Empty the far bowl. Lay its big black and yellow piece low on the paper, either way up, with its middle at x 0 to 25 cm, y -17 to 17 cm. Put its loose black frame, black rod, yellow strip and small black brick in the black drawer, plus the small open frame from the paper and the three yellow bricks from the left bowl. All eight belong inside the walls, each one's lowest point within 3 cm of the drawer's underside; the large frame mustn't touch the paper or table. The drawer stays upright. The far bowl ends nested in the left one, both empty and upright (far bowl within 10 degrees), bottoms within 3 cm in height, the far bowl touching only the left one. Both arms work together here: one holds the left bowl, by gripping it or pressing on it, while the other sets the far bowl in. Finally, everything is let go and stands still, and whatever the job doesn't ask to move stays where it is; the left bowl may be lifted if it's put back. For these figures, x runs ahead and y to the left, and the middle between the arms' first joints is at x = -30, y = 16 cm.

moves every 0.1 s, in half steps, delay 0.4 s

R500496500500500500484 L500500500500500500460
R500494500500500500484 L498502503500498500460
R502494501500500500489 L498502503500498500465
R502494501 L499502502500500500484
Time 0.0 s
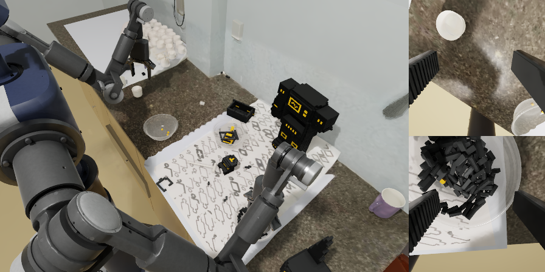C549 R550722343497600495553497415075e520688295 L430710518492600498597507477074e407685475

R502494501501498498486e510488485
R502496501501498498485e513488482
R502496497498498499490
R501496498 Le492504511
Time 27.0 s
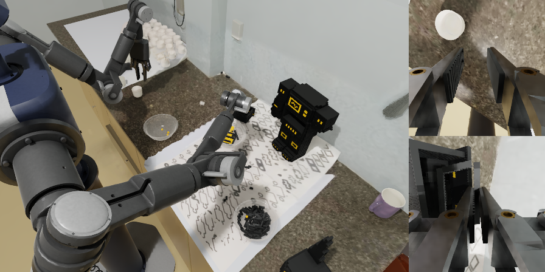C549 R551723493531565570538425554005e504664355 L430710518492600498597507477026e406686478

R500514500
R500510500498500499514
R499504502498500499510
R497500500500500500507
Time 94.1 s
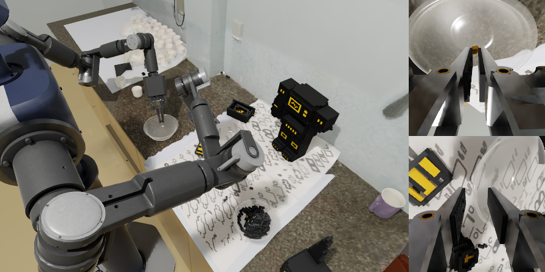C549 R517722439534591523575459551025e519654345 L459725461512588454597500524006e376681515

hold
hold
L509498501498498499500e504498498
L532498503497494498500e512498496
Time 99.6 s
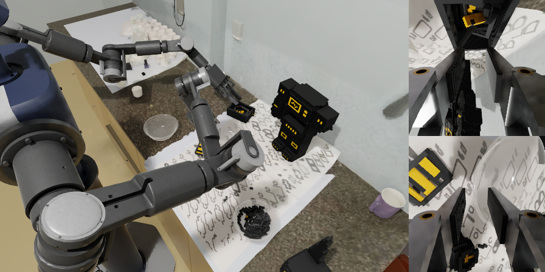C549 R517722439534591523575459551025e519654345 L547721492571560462551493585023e408666501

L480502501511514495500e490502510
L473502503513518495500e485504514
L466504503516522494500e483506515
L460504501517526493500e477508518
L454506500518530491500e474508521
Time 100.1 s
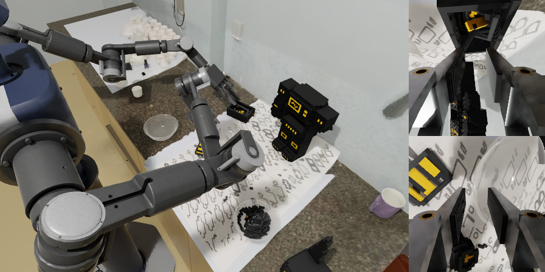C549 R517722439534591523575459551025e519654345 L544722492569561461556489582023e407666502

L448506501520532489500e468510524
L442506499524534487500e465512526
L435506499525538486500e462512527
L430506495525542486500e463508525
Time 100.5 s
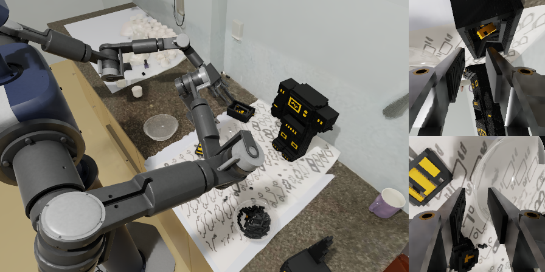C549 R517722439534591523575459551025e519654345 L535723491564562455571473565023e402668506

L427506496523542484500e462506527
L422506492521544483500e459506527
L417506493521546483500e457506526
L415504492523546482500e458506525
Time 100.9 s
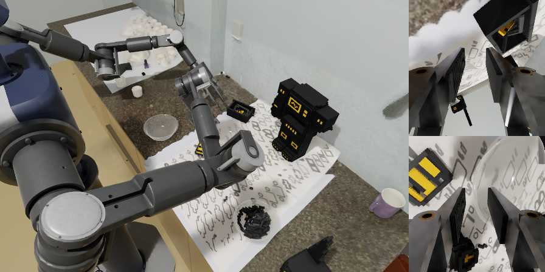C549 R517722439534591523575459551025e519654345 L524723490558564449581457539023e396669511

L415504489521548480500e456506525
L413504488518548481500e457502524
L412502490516546480500e457502524
L412502490516546480500e456502521
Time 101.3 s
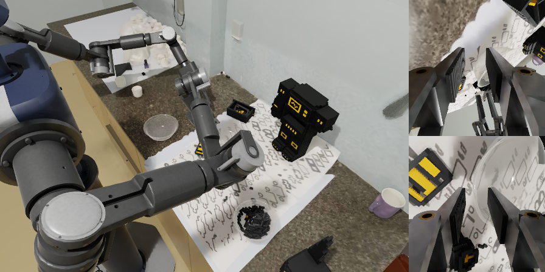C549 R517722439534591523575459551025e519654345 L507724488548566442581442501023e388670516

L412502490513544482500e460500519
L416500488510544482500e463498518
L419500490510540482500e466496518
L427500493509536484500e467498516
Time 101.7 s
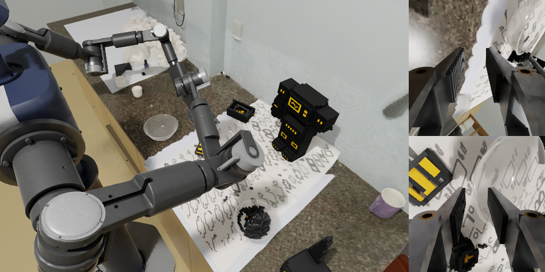C549 R517722439534591523575459551025e519654345 L488724484535568435564432464023e379671521

L430500492506534487500e472496512
L440498492504530488500e476496510
L450498495504526488500e480496508
L461500497503520492500e484498506
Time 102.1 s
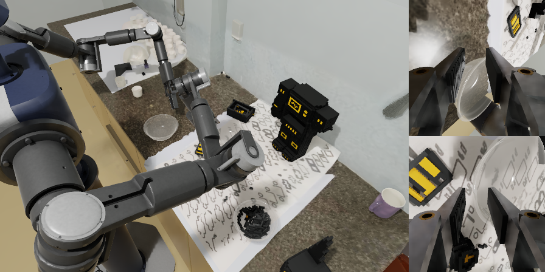C549 R517722439534591523575459551025e519654345 L470724482523569431537428441023e372671524

L471500497501514496500e489498505
L484498499501508496500e492498504
L494500501e496500502
hold
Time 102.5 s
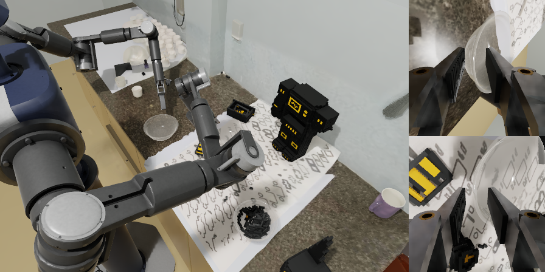C549 R517722439534591523575459551025e519654345 L457723480513569429515428432023e367670527

hold
hold
hold
R502508504 L500506493
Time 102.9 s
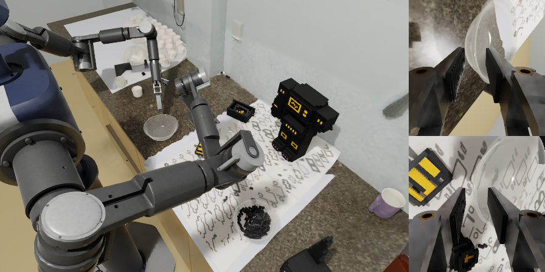C549 R517722439534591523575459551025e519655345 L455723480512569429511428432023e366670527

R504516505 L504512488
R504520505 L503516485
R504520505 L503516485
R504520505 L503514485
R504518505 L505514486
R503514502 L502510490
R503512502 L501508491
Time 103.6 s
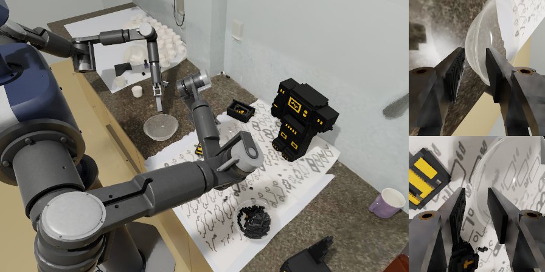C549 R518725440534591523576459551025e518655345 L455726478512569429511428431023e365671526

R502506501 L501504496
hold
R500500500500500500495 L500500500500500500495
R500500500500500500495 L500500500500500500495
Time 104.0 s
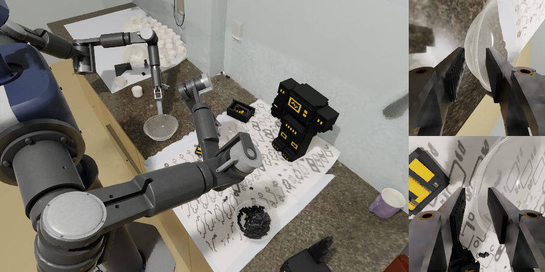C549 R519729441534591523576459551025e518657345 L456728475512569429511428431023e366673525

R499500502500500500494 L500500500500500500494
R500500500500500500494 L500500500499500502494
R500500500500500500494 L500500500500500500494
R500500500500500500494 L501500498500500500494
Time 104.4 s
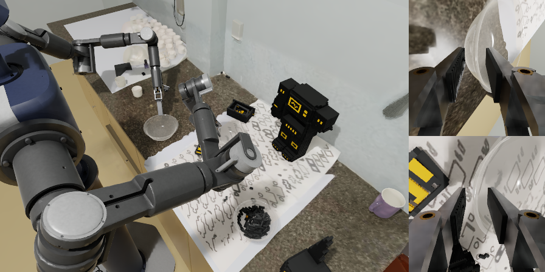C549 R519729441534591523576459551021e518657345 L456728475512569429511428432020e366673525

R500500500500500500495 L498500499500500500495
R500500500500500500495 L500500500500500500495
R500500500500500500495 L500500500500500500495
R500500500500500500495 L500500500500500500495
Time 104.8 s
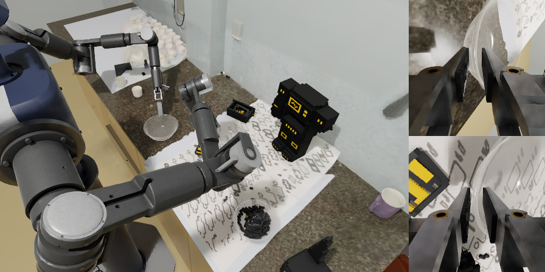C549 R519729441534591523576459551014e517657345 L456728475512569429511428432013e366673525

R500500500500500500495 L500500500500500500495
R500500500500500500495 L502500501500498500495
R500500500500500500507 L502498501500500500495
R500490500 L500500500500500500507
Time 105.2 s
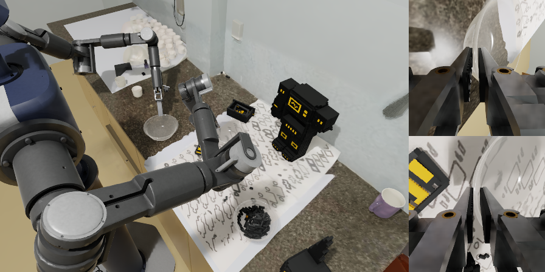C549 R519729441534591523576459551008e517657345 L456728475512569429511428432006e366673525

R500482500
R502482501
R502482501
R500482500
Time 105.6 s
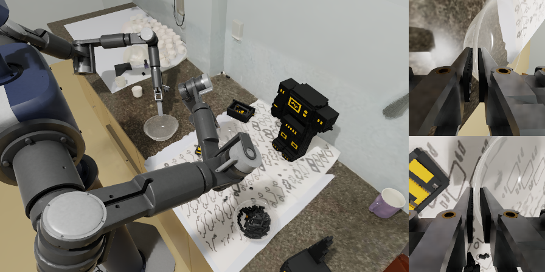C549 R519729441534591523576459551007e518657345 L456729474512569429511428432006e366673525

R500482500
R500486503
R500488503
R500488500
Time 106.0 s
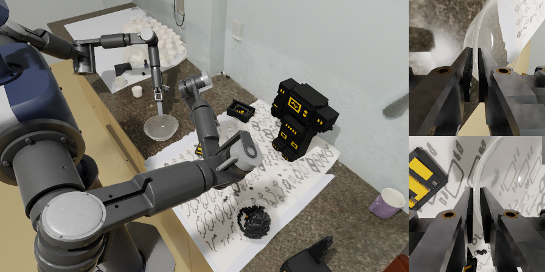C549 R519725441534591523575459551008e518655346 L456728474512569429511428432006e366673525

R500488500
R502490501
R502490501
R500492500
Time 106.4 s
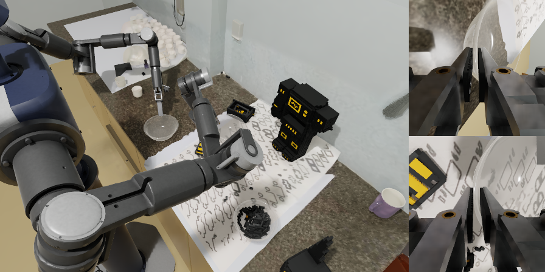C549 R519723441534591523575459551008e518654346 L456728474512569429511428432006e366673525

R499494502
R499494502
R500494500
R500494500
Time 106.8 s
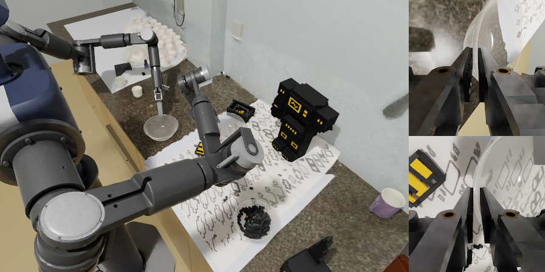C549 R519721441534591523575459551008e519653346 L456728474512569429511428432006e366673525

R500494500
R502494501
R502494501
R500494500
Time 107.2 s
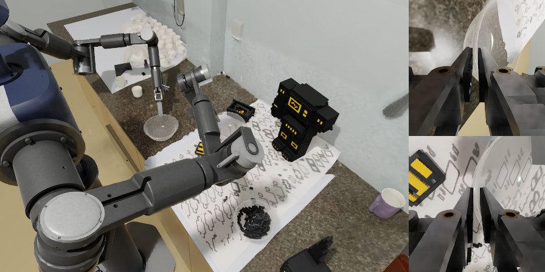C549 R519720441534591523575459551008e519652347 L456728474512569429511428432006e366673525

R499494502
R499494502
R500494500
R500494500
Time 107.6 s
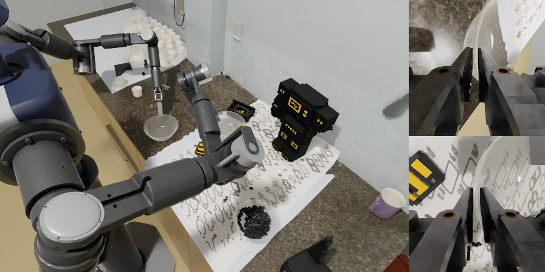C549 R519719441534591523575459551008e519652347 L456728474512569429511428432006e366673525

R500494500
hold
hold
hold
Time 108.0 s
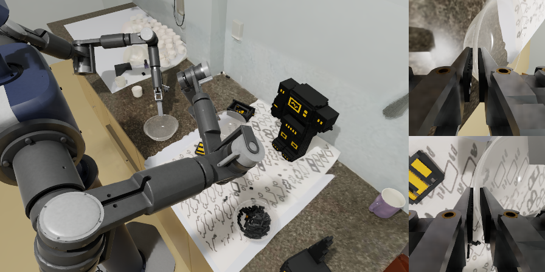C549 R519718441534591523575459551008e519651347 L456728474512569429511428432006e366673525

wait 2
R499500502500498500500e500500500
R491500503497492500500e500500500
R482500502496484502500e500500500
R473500503495476504500e501500498
R466498503492470504500e500498500
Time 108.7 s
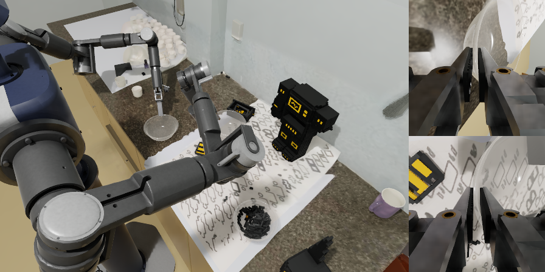C549 R519717441534591523575459552008e519651347 L456728474512569429511428432006e366673525

R459494506492464504500e499498502
R451494507494458505500e500498500
R447492507494454505500e500498500
R445488506495452504500e500498500
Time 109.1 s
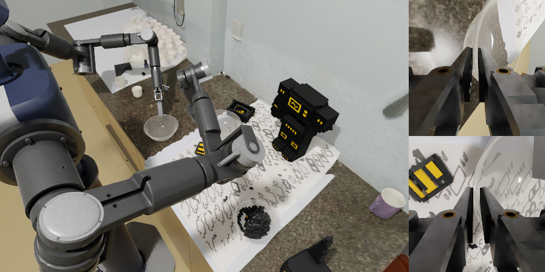C549 R513717442527593524565464567008e519651347 L456728474512569429511428432006e366673525

R441486505497450505500e500498500
R439484504498446506500e501498498
R439482504499446504500e500498500
R440480502502448504500e500498500
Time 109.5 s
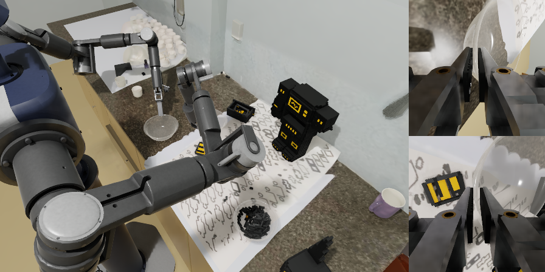C549 R501716443515595527538470587008e519650347 L456728474512569429511428432006e366673525

R440478502505448503500e501500498
R444478500505450503500e500498500
R447478499505454503500e499498502
R452478498506458502500e500498500
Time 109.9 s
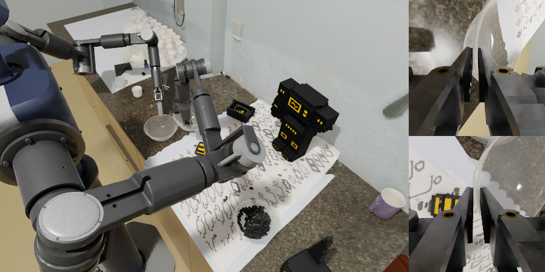C549 R489712444501596529504471596008e519650347 L456728475512569429511428432006e366673525

R458478497508462503500e500498500
R465480498508468503500e501500498
R471484499506476502500e500500500
R480488501504482501500e499498502
